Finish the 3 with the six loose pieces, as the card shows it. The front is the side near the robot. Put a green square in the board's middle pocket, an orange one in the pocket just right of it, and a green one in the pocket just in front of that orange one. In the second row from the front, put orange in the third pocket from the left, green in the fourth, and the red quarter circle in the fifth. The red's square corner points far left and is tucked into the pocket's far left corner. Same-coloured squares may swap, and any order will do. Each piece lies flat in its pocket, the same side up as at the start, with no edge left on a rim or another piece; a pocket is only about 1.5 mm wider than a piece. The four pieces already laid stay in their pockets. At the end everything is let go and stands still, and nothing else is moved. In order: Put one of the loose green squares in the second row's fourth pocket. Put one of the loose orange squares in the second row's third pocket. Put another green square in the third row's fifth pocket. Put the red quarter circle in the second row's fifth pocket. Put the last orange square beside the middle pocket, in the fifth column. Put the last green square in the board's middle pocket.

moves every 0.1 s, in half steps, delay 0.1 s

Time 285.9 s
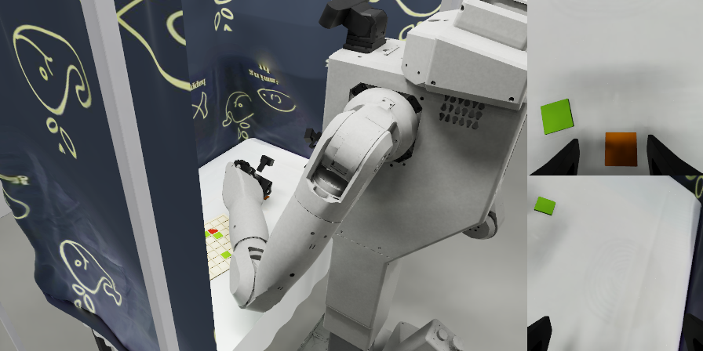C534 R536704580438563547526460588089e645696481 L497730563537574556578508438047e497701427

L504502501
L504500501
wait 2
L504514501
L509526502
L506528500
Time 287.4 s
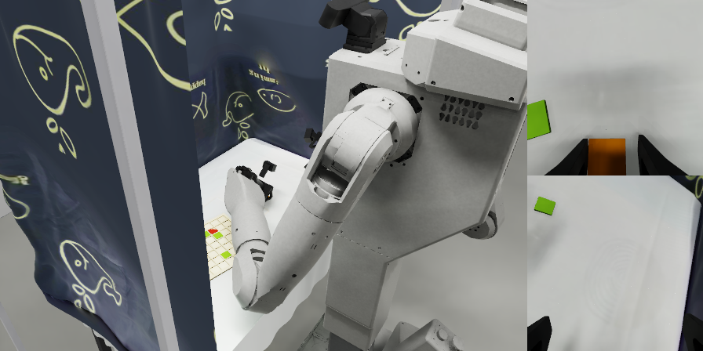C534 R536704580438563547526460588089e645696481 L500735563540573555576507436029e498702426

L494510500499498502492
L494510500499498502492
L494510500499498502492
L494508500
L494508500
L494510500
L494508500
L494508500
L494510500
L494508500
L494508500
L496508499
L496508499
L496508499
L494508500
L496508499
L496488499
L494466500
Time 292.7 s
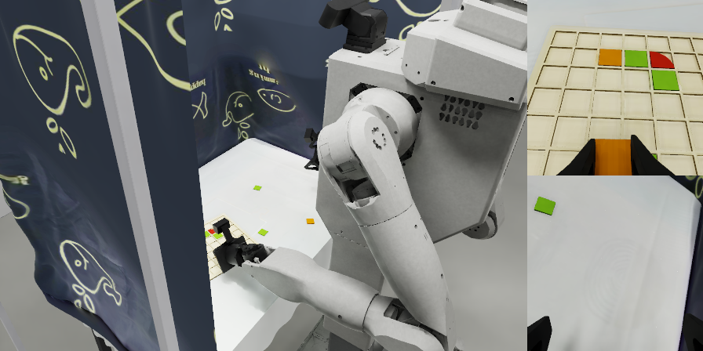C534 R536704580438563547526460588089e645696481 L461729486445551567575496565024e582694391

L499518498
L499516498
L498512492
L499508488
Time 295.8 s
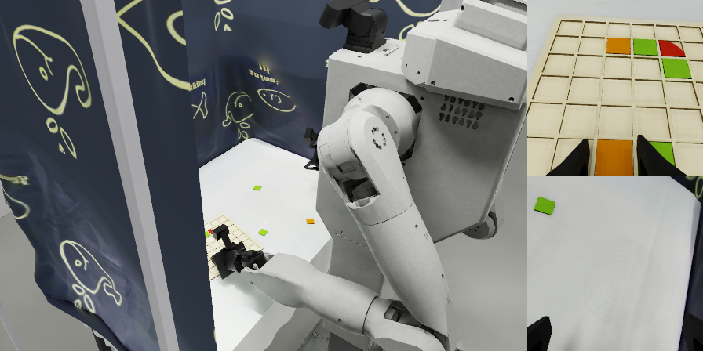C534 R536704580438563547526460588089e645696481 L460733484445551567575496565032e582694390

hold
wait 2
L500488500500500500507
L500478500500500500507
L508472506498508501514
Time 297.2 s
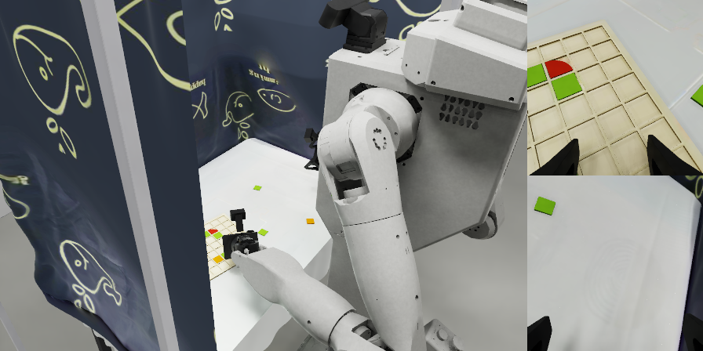C534 R536704580438563547526460588089e645696481 L476727497484555582598502518047e558692372

L541500537490552509500
L554498548491558506500
L537494546492556510500
L527494540492548510500
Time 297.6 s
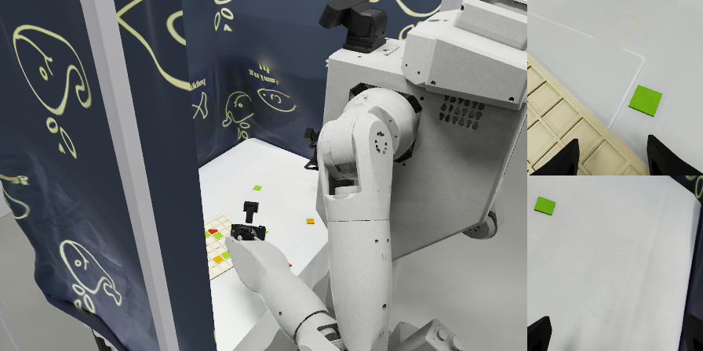C534 R536704580438563547526460588089e645696481 L487728505513559579598504481047e538692368

L518496528494534508500
L515496527496530507500
L522502527496534507500
L526510522495528503500
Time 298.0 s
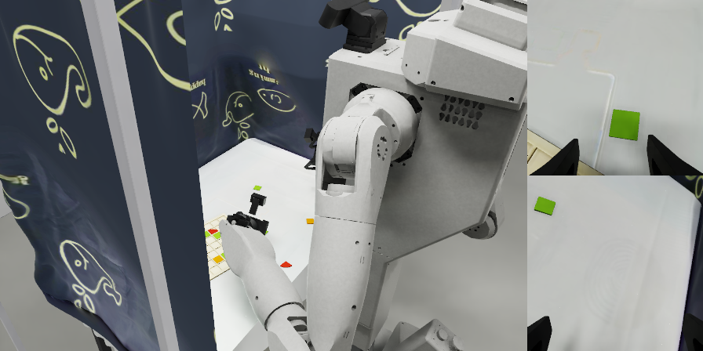C534 R536704580438563547526460588089e645696481 L494728511531564571589507455047e521693372

L501502520499516504500
L492508510501506504500
L501516502
L504512499
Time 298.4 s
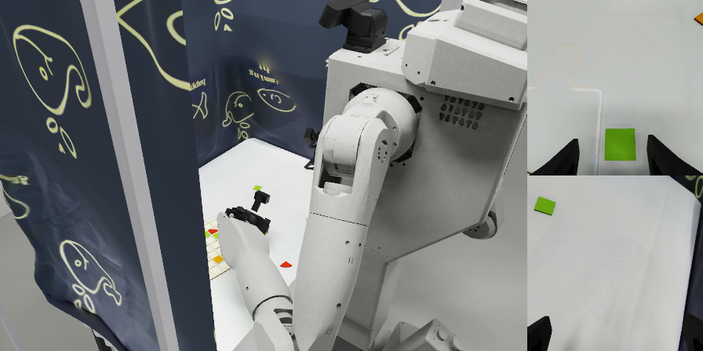C534 R536704580438563547526460588089e645696481 L495729514537565567584508446047e515694376

L504506499
hold
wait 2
Le526512512
Le552524524
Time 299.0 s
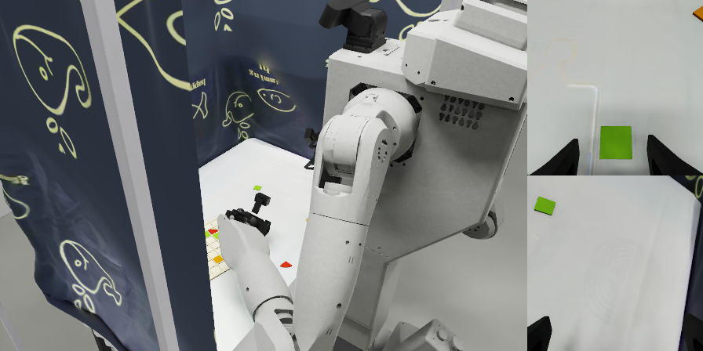C534 R536704580438563547526460588089e645696481 L495730513537566566583508445047e516694377

L505498505e566530532
L512500505e569530536
Le572528539
L491500498e576528544
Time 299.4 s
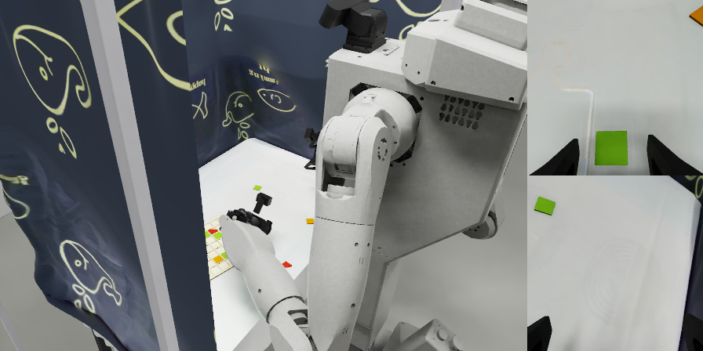C534 R536704580438563547526460588089e645696481 L496730514537565566583508445047e525698381

Le574526547
L504502499
L500504494
L494504491
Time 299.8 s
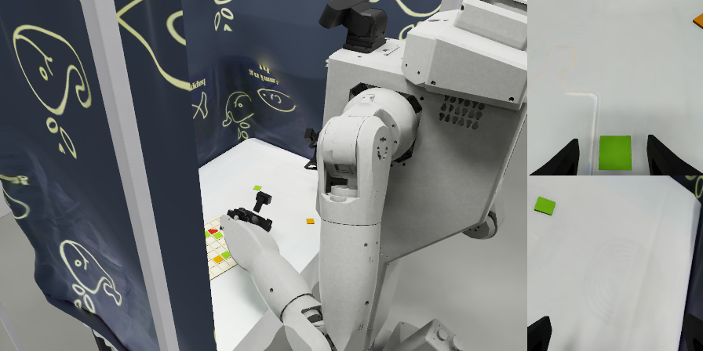C534 R536704580438563547526460588089e645696481 L497730515537564567584508446047e534702386

L492502494
hold
L504500501
hold
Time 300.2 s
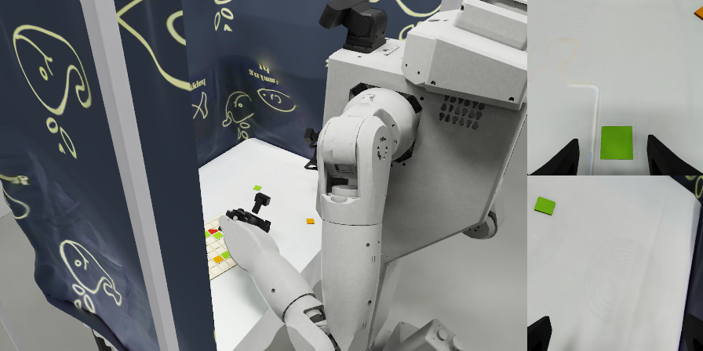C534 R536704580438563547526460588089e645696481 L495730514537565566584508446047e535702387

hold
hold
hold
hold
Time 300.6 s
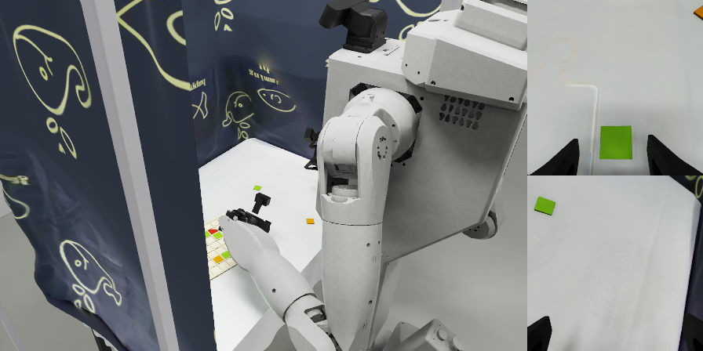C534 R536704580438563547526460588089e645696481 L495730513537565566584508446047e536702387

L502512499
L502524501
L502528499
L502522499
L501514502
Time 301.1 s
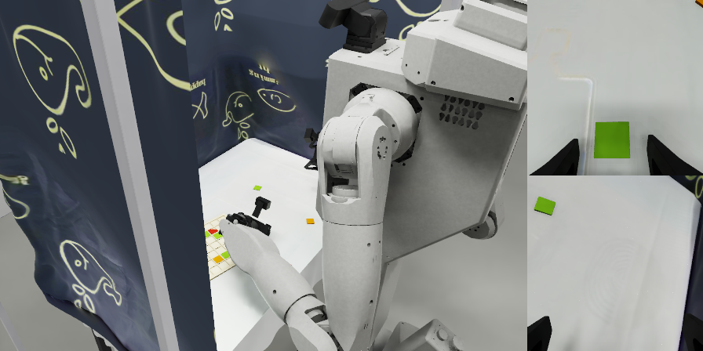C534 R536704580438563547526460588089e645696481 L496734513537565566583508445047e537702387

L499512502
L501510502
L501512502
L501512502498500501468
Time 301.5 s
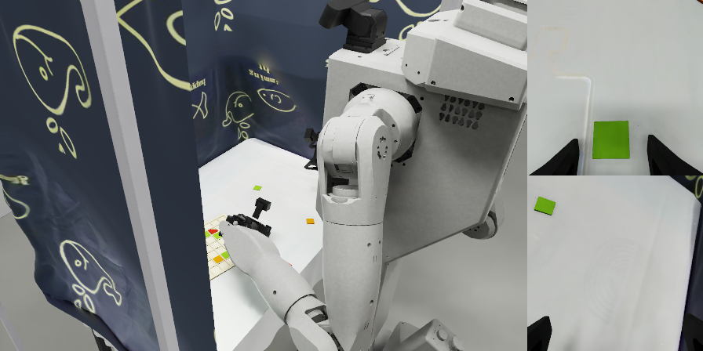C534 R536704580438563547526460588089e645696481 L496735513537565566583508445047e537702387

L500512500498500501468
L496510501498498501482
L494510500498498501492
L494510500498498501492
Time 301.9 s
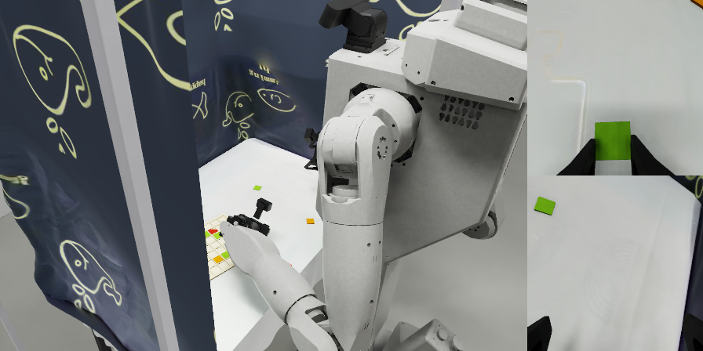C534 R536704580438563547526460588089e645696481 L497735513539564566582508444024e537702387

L496510499498498501492
L496510499
L494510500
L496510499
L496512499
L496512499
L496510499
L496510499
L496510499
L496512499
L496512499
L496510499
L496510499
L496512499
L496490499
L496470499
L485460491497502505490
L474456488498508509490
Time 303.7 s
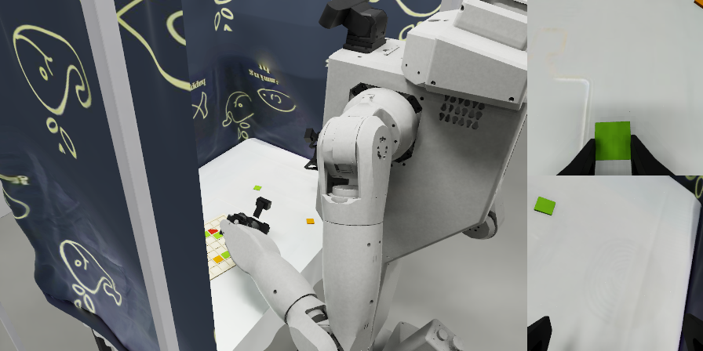C534 R536704580438563547526460588089e645696481 L496733513538566565583507445024e535702387

L440470470494518516490
L412480457489524521490
L394484451486528526490
L394488451487528528490
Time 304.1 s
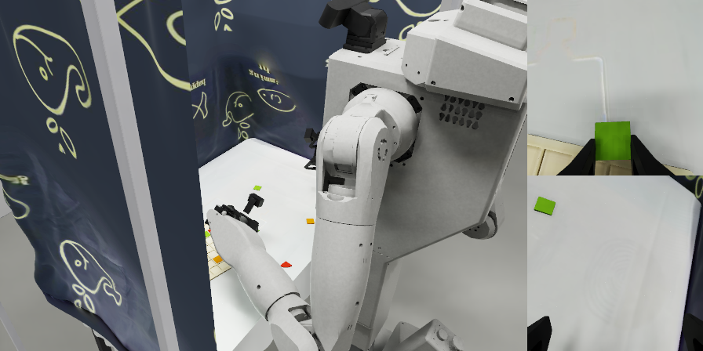C534 R536704580438563547526460588089e645696481 L486728507539573557574512434024e523700385

L410492457490524523490
L428498463490520517490
L454504473492514510490e439468481
L471506485496510507490e452472482
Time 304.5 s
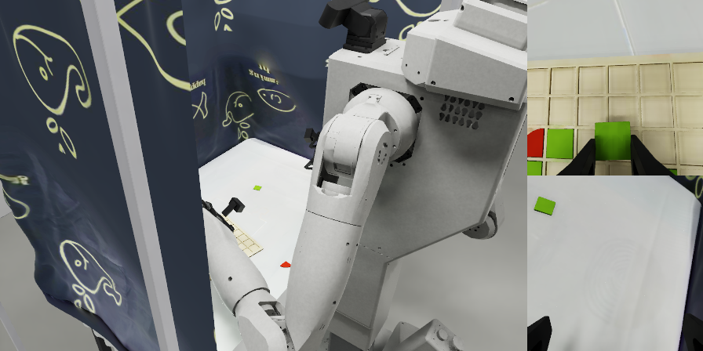C534 R536704580438563547526460588089e645696481 L469727499535582545561517423024e507695383

L487508491497506505490
L491508496
L500504500
hold
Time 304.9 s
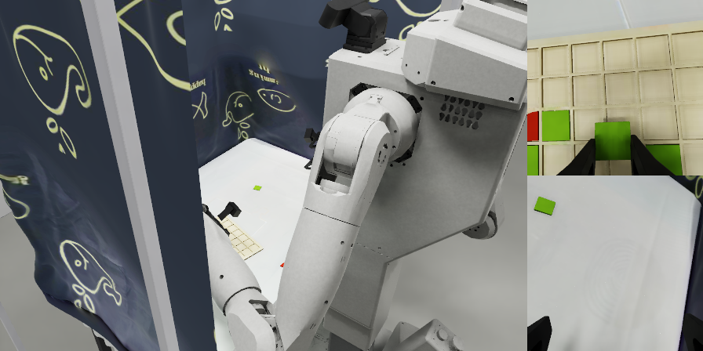C534 R536704580438563547526460588089e645696481 L466730497534584542558516420024e502692380

hold
hold
L503504503502500499509
L503510503
L503514503
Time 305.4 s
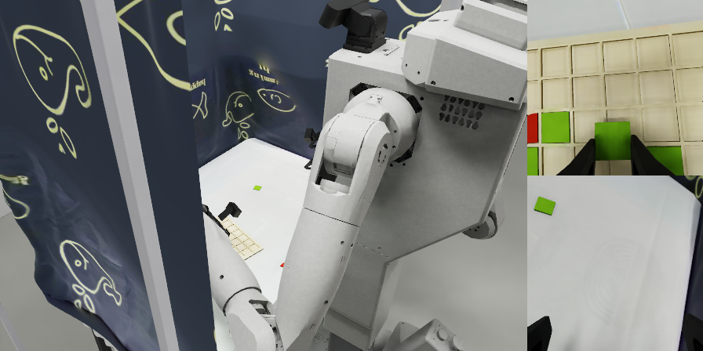C534 R536704580438563547526460588089e645696481 L466730498534584543558517420024e502692381

L505516503
L511512501
L514508496e497492488
L512504497e493492487
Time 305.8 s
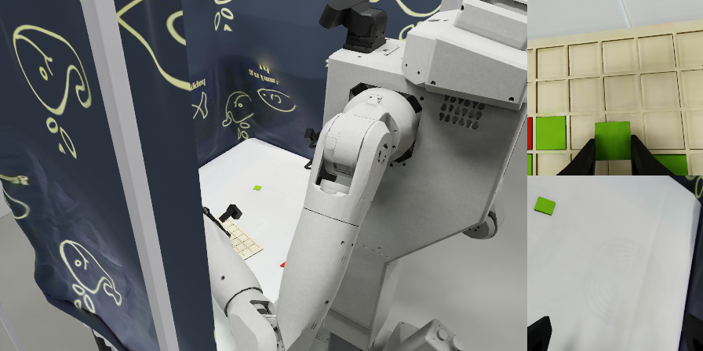C534 R536704580438563547526460588089e645696481 L467732498534584543558518420024e503692381

L507502496
L499500496
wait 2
L504498493
L508498490
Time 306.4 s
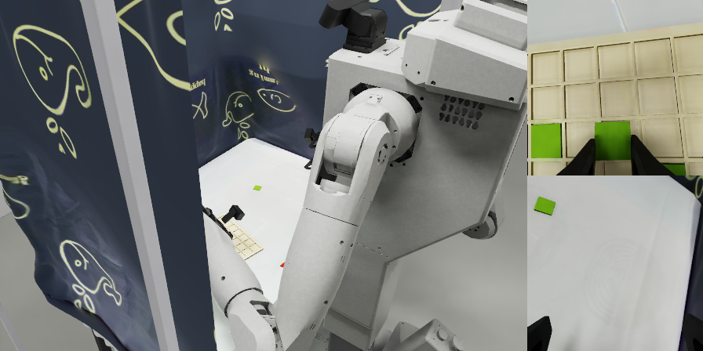C534 R536704580438563547526460588089e645696481 L468733498534584543557518420024e502692380

L506498492
L505500497
hold
hold
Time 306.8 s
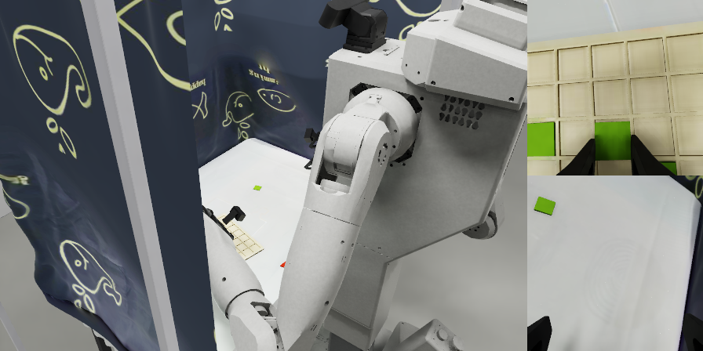C534 R536704580438563547526460588089e645696481 L469733497534584543557518420024e503691378

L503498503
L506498507
L504498507
L503500505
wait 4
L501500502500500500514
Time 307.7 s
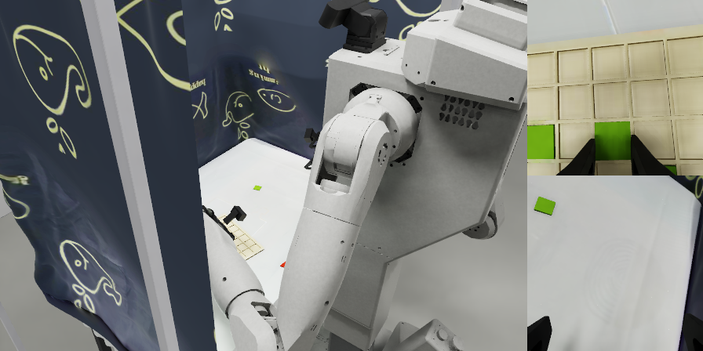C534 R536704580438563547526460588089e645696481 L470733497534584543558517420024e503691378

L501500502500500500506
hold
hold
hold
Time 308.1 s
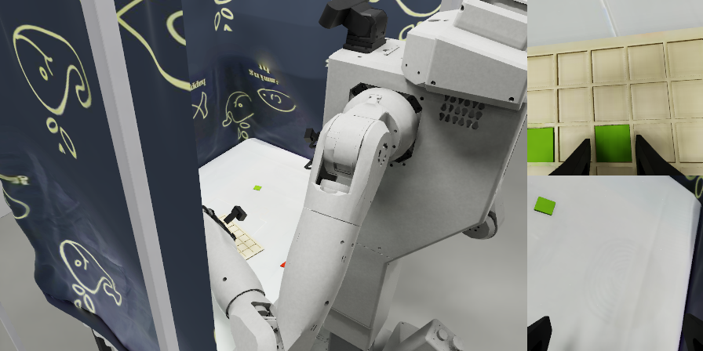C534 R536704580438563547526460588089e645696481 L470733498534584543558517420031e503691379

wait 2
L499488498500500500507
L499478498500500500507
L500482500
L500492500
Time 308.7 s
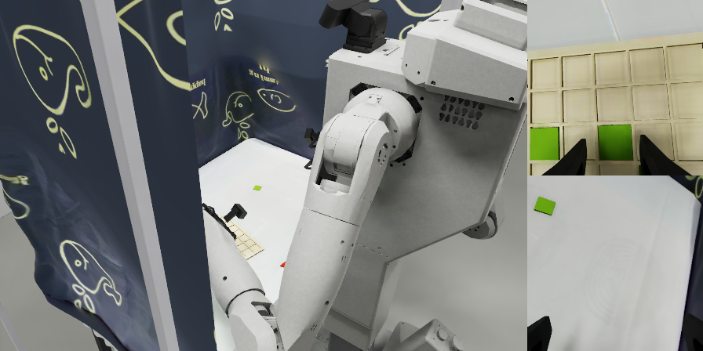C534 R536704580438563547526460588089e645696481 L470731498534584543558518420036e503691379

hold
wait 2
Le520516513
Le543530528
L502500506e556540539
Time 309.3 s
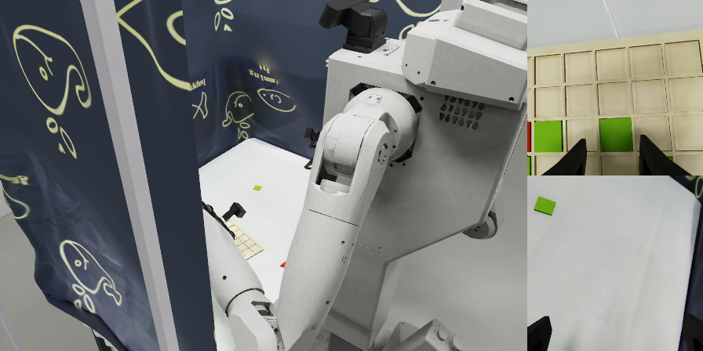C534 R536704580438563547526460588089e645696481 L468729497533584542558517420037e504692380

L518506506e561540544
L506504500e562540548
L491498496e553534546
L497500497
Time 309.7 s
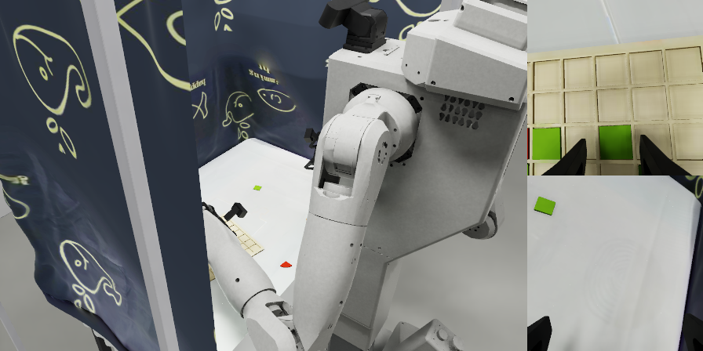C534 R536704580438563547526460588089e645696481 L470730498534584543558517420037e513698386

hold
L497502495
L495500495
hold
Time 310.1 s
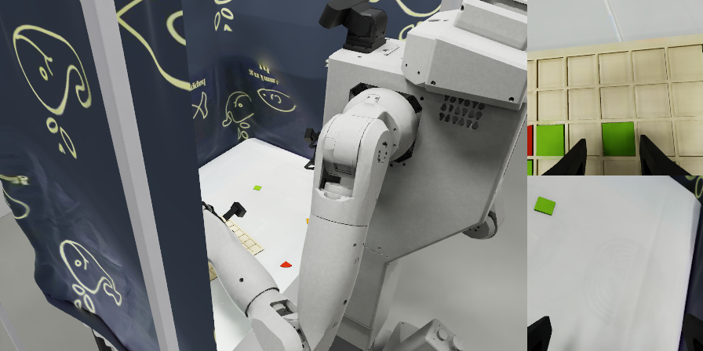C534 R536704580438563547526460588089e645696481 L469730498534584543558517421037e515700388

hold
hold
hold
hold
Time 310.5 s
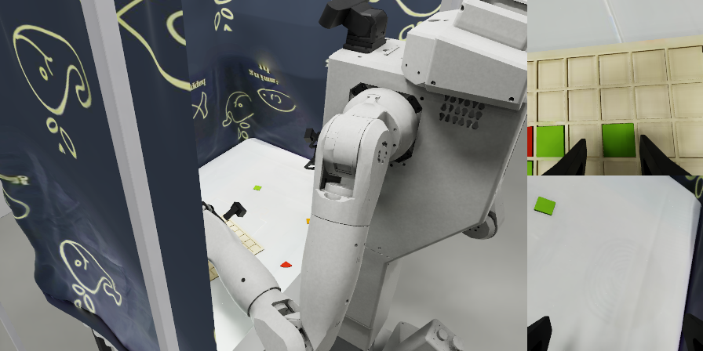C534 R536704580438563547526460588089e645696481 L470730498534584543558517420037e517701389

hold
hold
hold
L513492495499498498511
L528484487499498498511
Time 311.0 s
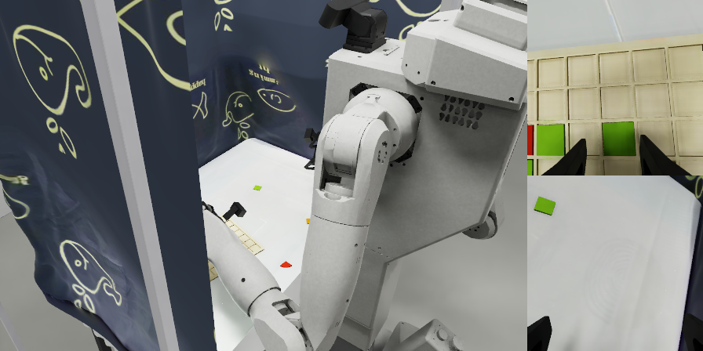C534 R536704580438563547526460588089e645696481 L470730498534584543558517420039e517700388

L565486471497494495506e511472431
L596492456496490493500e527460406
L610500440494490491500e547456397
L613502435494488491500
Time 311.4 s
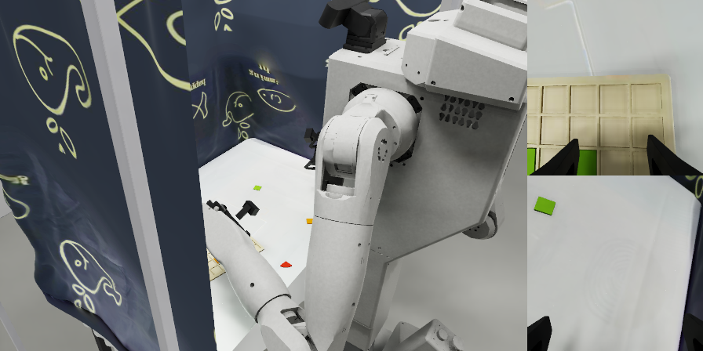C534 R536704580438563547526460588089e645696481 L482727493534583544562515423047e521697379

L621504439496488491500e579456415
L625502440495488489500e588450417
L617504442494490491500e586450426
L604506446494490491500e584450435
